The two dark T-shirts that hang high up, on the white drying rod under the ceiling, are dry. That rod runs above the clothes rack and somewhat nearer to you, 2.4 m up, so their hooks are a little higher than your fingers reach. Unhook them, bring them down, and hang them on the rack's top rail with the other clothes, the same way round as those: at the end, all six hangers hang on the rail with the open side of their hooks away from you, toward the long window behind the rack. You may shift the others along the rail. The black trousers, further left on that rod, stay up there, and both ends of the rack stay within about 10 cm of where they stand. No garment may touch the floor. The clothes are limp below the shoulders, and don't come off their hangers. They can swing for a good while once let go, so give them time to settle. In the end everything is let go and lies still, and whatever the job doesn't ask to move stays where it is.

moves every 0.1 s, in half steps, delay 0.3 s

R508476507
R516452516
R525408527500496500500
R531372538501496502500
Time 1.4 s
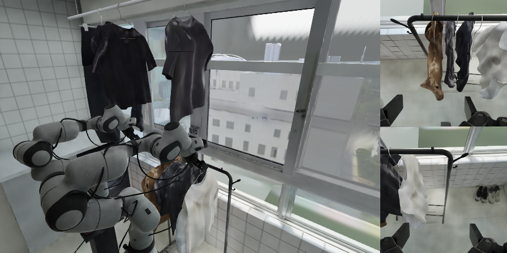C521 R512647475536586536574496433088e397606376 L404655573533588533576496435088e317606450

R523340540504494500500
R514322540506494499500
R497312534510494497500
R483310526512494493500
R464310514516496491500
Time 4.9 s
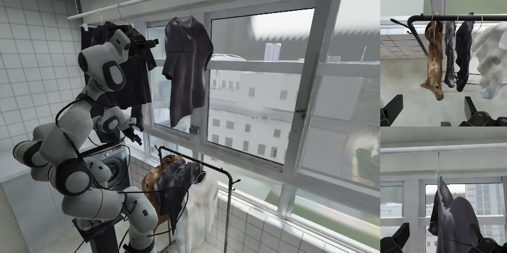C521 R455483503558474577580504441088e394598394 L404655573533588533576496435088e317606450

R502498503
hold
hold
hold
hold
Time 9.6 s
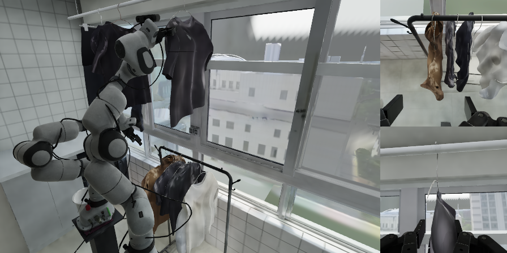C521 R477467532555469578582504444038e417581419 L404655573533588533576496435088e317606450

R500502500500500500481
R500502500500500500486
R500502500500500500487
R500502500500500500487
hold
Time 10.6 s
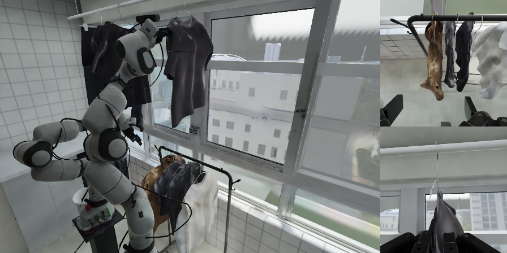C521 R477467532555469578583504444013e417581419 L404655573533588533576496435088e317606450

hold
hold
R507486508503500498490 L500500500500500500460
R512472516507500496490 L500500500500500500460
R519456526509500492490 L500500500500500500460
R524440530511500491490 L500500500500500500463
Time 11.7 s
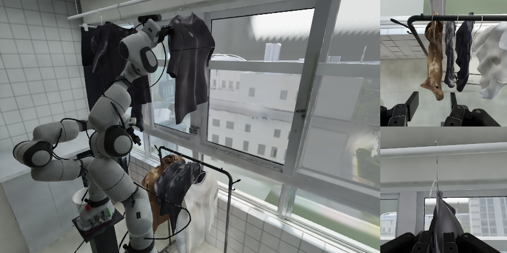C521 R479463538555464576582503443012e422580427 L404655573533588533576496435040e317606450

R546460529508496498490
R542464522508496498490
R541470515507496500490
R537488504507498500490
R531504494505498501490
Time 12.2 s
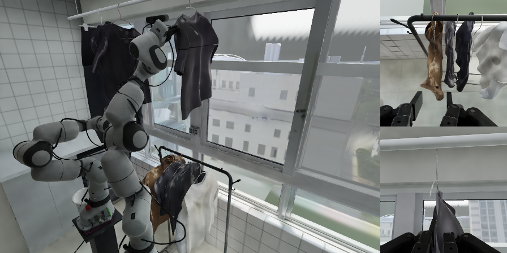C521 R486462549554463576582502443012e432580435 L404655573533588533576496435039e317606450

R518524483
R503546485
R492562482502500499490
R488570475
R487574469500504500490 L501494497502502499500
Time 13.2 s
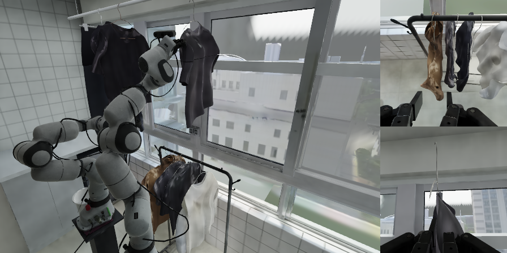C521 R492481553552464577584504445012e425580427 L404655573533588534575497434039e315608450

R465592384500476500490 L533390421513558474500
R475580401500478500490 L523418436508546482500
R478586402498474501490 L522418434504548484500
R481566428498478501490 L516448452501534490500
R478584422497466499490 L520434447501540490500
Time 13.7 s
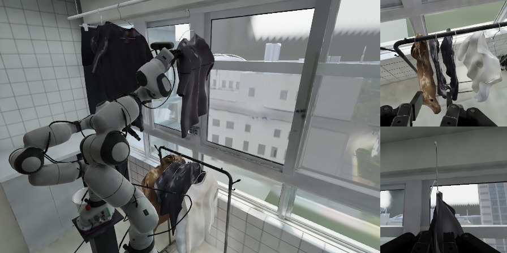C521 R487495539545464582588504454012e421582408 L409639565552579532555497416039e305616451

R476600414499456498490 L522420439502546492500
R478618409498444497490e712592323 L525406430500554493500
R483636406496436498490e757630329 L525396428500556493500
R485646414496430498490e785668354 L525398430497558495500
R482650420496426498490e793706391 L525400435497556499500
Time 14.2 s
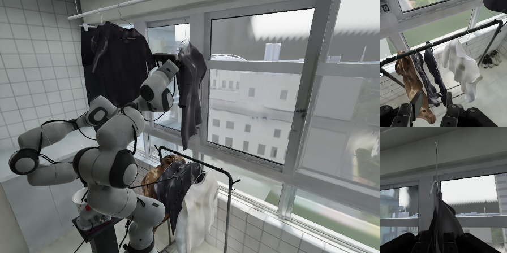C521 R485507527532465588594506467012e434588386 L413628558562576522536498407039e297620457

R480650433496426498490 L528404440498556504500
R478644439498426497490 L531404445497556506500
R477640444500428496490 L536402447499556510500
R479638447503428494490 L538400450498558513500
R479646455505430493490 L544396452501560518500
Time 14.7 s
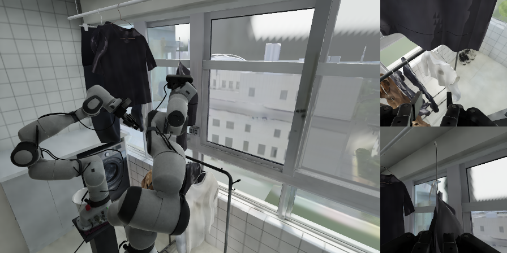C521 R487532515499467595600507504012e476613365 L417611545568573502505498400039e291617472

R477652460506432494490 L549392453502562520500
R470656464509438495490 L555392459507562524500
R466656464510446497490e442568436 L561394465508562526500
R464664465507460496490e412532415 L566398474512558528500
R465672467506470494490e398518411 L570402481514556529500
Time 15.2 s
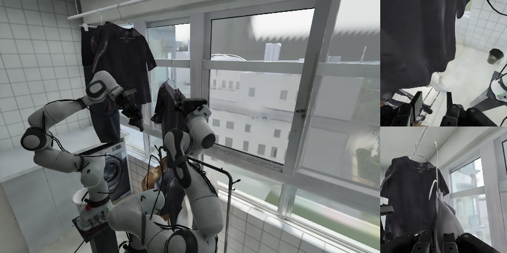C521 R486563509458470586589508546012e500653364 L423592534558579479467499405039e299602492

R468668468504482495490 L572410489517552529500
R467656471504488495490 L570418494519548528500
R468626477505492497490e413508446 L562432499518540524500
R473600477506494499490e424498456 L553442504516532521500
R484558484506496499490 L533458504512520514500
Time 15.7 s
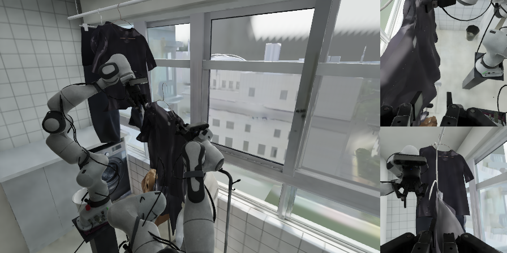C521 R481594504443471577579507561012e487662353 L434578529537588471438499421039e322587506

R495530491 L515470503507512508500
R500508496 L501478502504508502500
R502500499504496500490 L491484501
R502496499504496500490 L489490497
R502496499504496500490 L491494496
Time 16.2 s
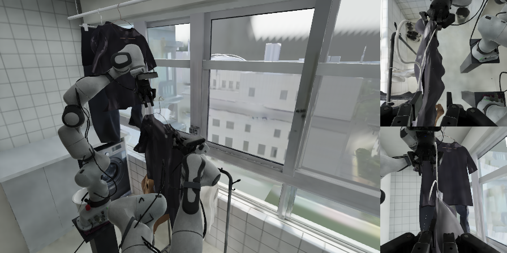C521 R477607502442471576578506562012e476664346 L442572529526593474430500429039e342580509

R504496500504496500490 L495498496
R506496499 L500500496
R507496500
R505496501
R503496501
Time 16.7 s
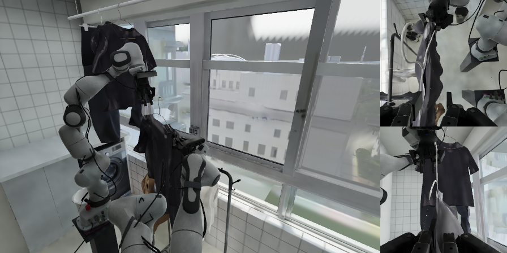C521 R477607502441470575578505563012e476663346 L440571529526593473428500430039e343580509

R499498503
hold
hold
hold
hold
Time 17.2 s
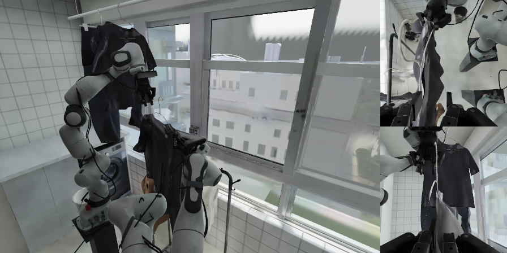C521 R477606502441469574577504564012e477662347 L441571529525593473428499431039e343580509

hold
hold
hold
hold
hold
hold
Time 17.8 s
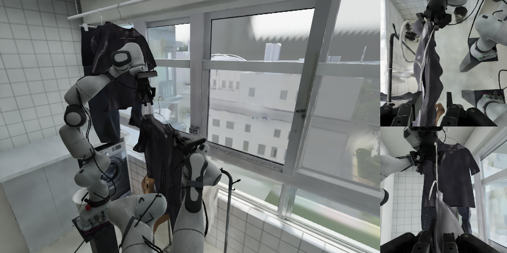C521 R477606502440469574577504564012e477662347 L441571529525593473428500431039e343580509

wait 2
L509510511
L520520523499498503500
L531532533
L541540539
L543546526
L538548513
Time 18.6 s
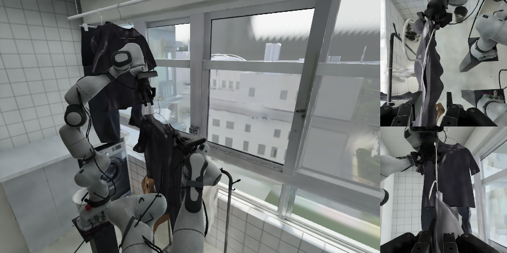C521 R477606502440469574577504564013e477662347 L441572531524593473428499430039e344580509

L531548501
L523548496
L516548491
L512548489
L507538492
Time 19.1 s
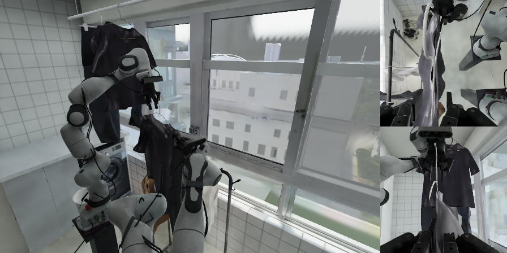C521 R477606502441469574577504564013e477662347 L447580534523593472429497430039e345579509

L502526496504498495500
L500516500504498495500
L499512503504496495500
L500510504505496497500
L502510503505496497500
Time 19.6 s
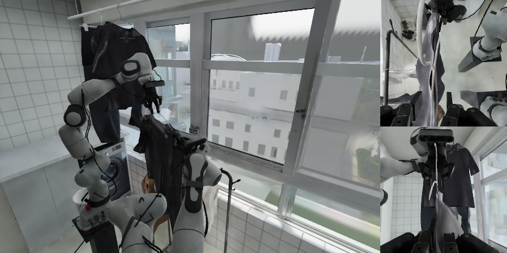C521 R477606502441469574577504563013e477662347 L449584532523593471428496431039e342580509

L501508502
L501506502
hold
hold
hold
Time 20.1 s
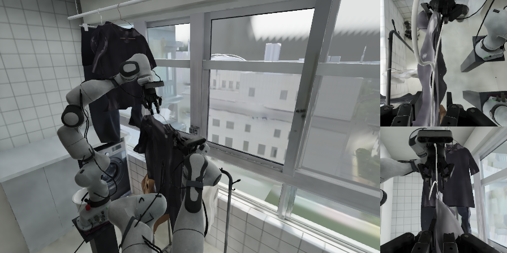C521 R477607502441469574577504563012e477662347 L449586532525593473428499431039e340580509

hold
L502498499500500500461
L502498499500500500461
L502498499500500500463
L502498499500500500473
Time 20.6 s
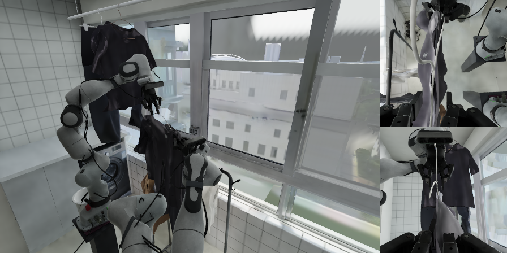C521 R477607502441469574577504563012e477662347 L448586533525593473429499430038e339580509

L503498501500500500482
L502498499500500500491
L501498497500500500495
L501498497500500500495
L501498497500500500495
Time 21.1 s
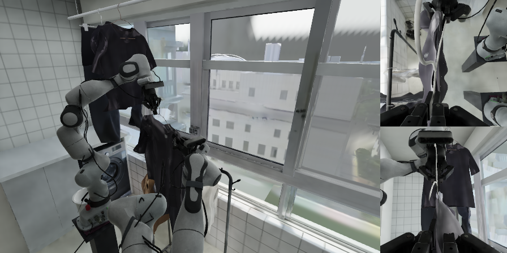C521 R477606502441469574577504564013e477662347 L449586533525593474429499430005e339580509

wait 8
R500500500500500500540
R500502500500500500540
R500502500500500500540
R499502498500500500540
R497502499500500500540 L497500506
R497502499500500500540 L497500506
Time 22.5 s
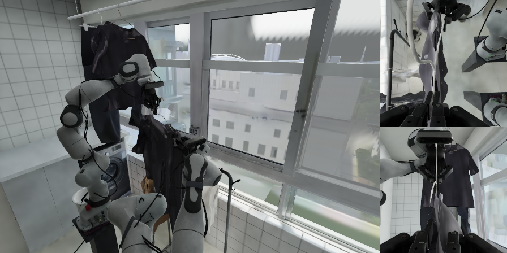C521 R477606502441469574577504563031e477663347 L449586532525593474429499430005e339580509

R497502499500498500539 L497500506
R497502499500498500530 L497500506
R497502499500498500521 L498500504
R497502499500500500512
hold
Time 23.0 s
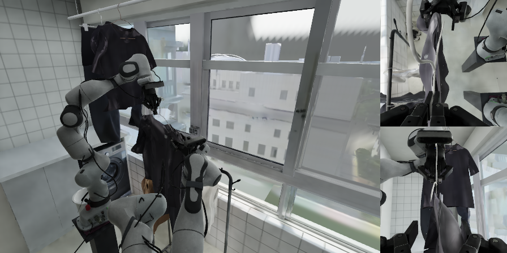C521 R477606502441469574577504563076e477663347 L449586532525593474429499429005e339580509

hold
hold
hold
hold
hold
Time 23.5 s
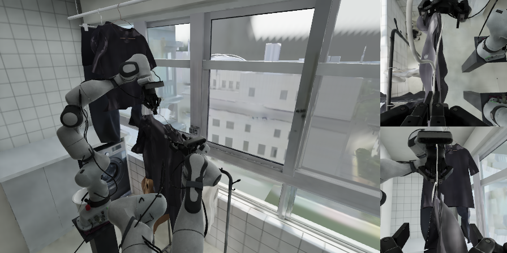C521 R477606502441469574577504563088e477663347 L449586533525593474429499429005e339580509

hold
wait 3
R517508481 L495500503
R532516463 L492500507
R548524440e430470471 L488500511
R563526425e417458467 L486500515
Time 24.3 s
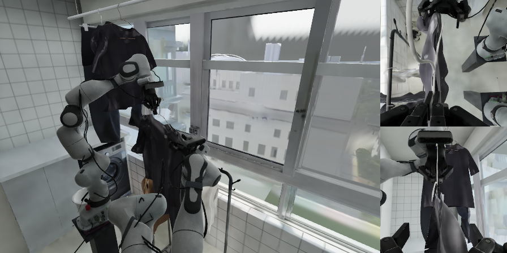C521 R477607501441469575577505563088e474663346 L449586533525593474429499430005e339580509

R564528426 L481494515500492500495
R561530437 L478488515501484502495
R546526460e455420489 L475478512501468502495
R533522477495498496500e470410496 L470470508501454502495
R527520487495498496500 L471466505504446502495
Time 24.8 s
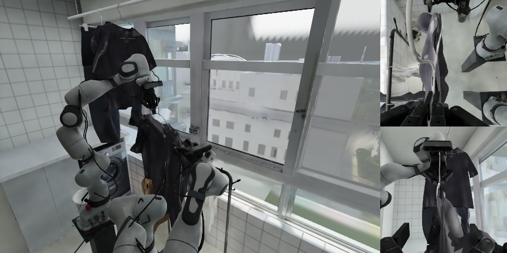C521 R486610488442466574578504563088e464662342 L446585535526593473430499429005e337581508

R526518492494498497500 L472468504504440502495
R526516489e482402506 L479474503503438501495
R528512484e481404507 L486480504503436501495
R529510486 L494488501503436501495
R526512489 L499496503503434498495
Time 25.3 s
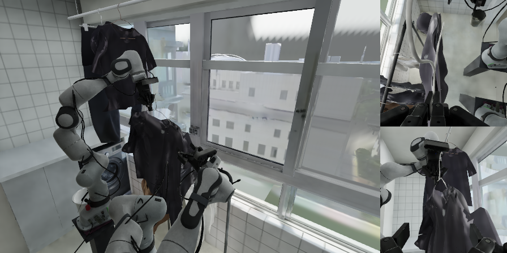C521 R490613483441468574577504563088e457655340 L440579536531593481453498412005e333582505

R520508495e488422511 L504506500503434498495
R514504501e494426513 L505512497503432498495
R511502503 L508522493503432498495
R510502506 L511528491503432498495
R510500506 L515540487505432497495
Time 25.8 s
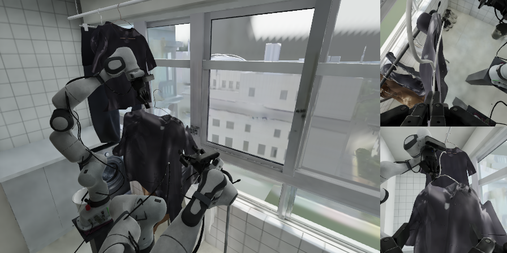C521 R492615480441468574577504563088e454648340 L437577536534594494489497401005e329582499

R509496504e500446512 L516550484505430497495
R509496504e500450512 L519566477505430497495
R506500506 L518580471505430497495
R501502506 L520606463507432496495
R499500505 L519630457507434496495
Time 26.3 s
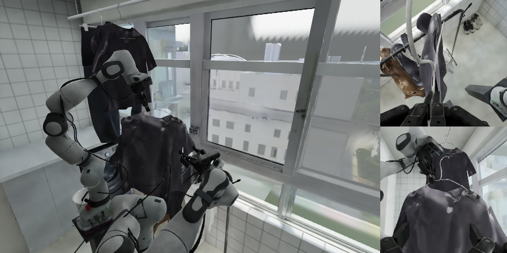C521 R493615480441467574577504564088e453642341 L439582532533594507528498404005e325584491

L514652457507442496495
R498496497 L508666461507448496495
R500496496 L503674473506460494495
R500496496e497500499 L501678481508468493495
R500496496e497500499 L504680495505476493495
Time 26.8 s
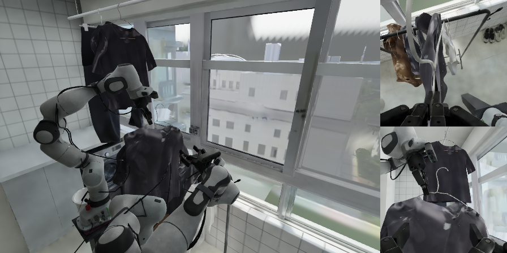C521 R494615482441470575577505563088e453637343 L442600523527595518557499418005e321588482

R498498497 L505680504504482491495
L514678520502488492495
L519676533502492492495
L530668548502494492495
L539662556502496492495
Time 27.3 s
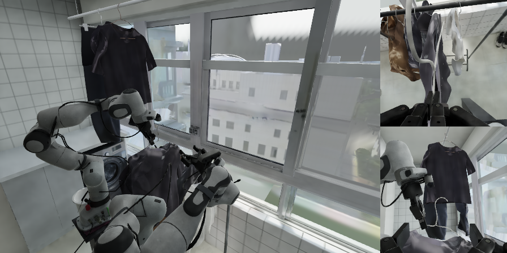C521 R494615481441469575577504563088e452637343 L443635519523595524569502428005e315593475

L551654565502498492495
L563648572501502495495
L569634576
L571622579502506499495
L574608580502506499495
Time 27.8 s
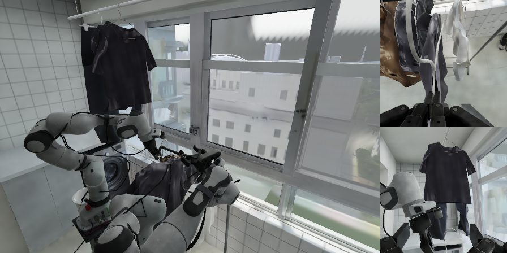C521 R494615481441469574577504563088e452637342 L449665528525594524570499428005e319590475

L577598578503506498495
L580592579502506499495
L583584579502506499495
L590578580502506499495
L594576582502506499495
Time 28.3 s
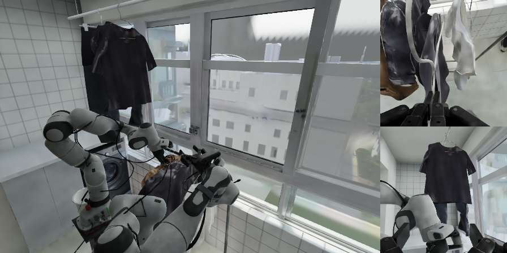C521 R493615481441469574577504563088e452637342 L460685540526594523568499427005e340582483

L598572582502506499495
L602572582502506499495
L607566582
L610562582499504498495
L606548575
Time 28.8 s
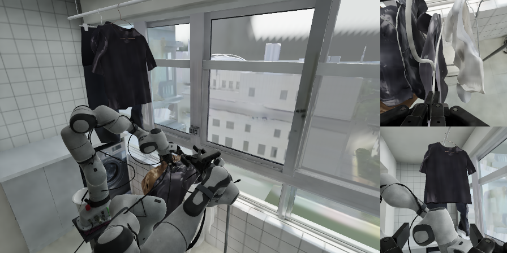C521 R493615481441469574577504563088e452637342 L472698554526594523565501424005e362579496

L598536570
L574520552
L548510535
L525502520
L511498512
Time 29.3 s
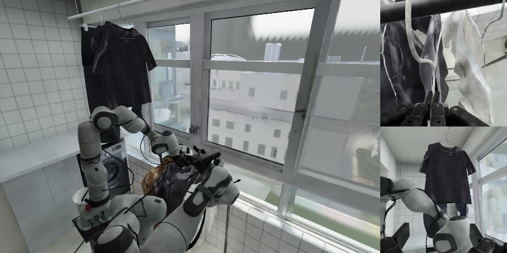C521 R494615481441469574577504563088e452637342 L487707565526594522563500422005e378582510

L505496509
L505496509
L504498507
L503498505
hold
